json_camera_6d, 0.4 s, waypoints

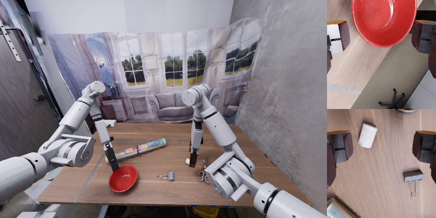R 182 312 716, 0 88 47, -24 46 -86, 101. L -293 335 657, 30 95 5, 52 -12 -84, 102. Base. Camera 717, 0 -89 -46
{"right": {"position": [0.182, 0.312, 0.716], "rotation": [0.971, 0.109, -0.213, -0.239, 0.457, -0.857], "gripper": 0.101}, "left": {"position": [-0.293, 0.335, 0.657], "rotation": [0.799, -0.280, 0.532, 0.522, -0.119, -0.845], "gripper": 0.102}, "base": [0.000, 0.000, 0.000]}

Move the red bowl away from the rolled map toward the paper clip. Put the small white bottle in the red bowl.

{"right": {"position": [0.182, 0.311, 0.716], "rotation": [0.971, 0.109, -0.213, -0.239, 0.457, -0.857], "gripper": 0.101}, "left": {"position": [-0.293, 0.335, 0.657], "rotation": [0.799, -0.279, 0.533, 0.522, -0.119, -0.845], "gripper": 0.102}, "base": [0.019, 0.003, 0.002]}
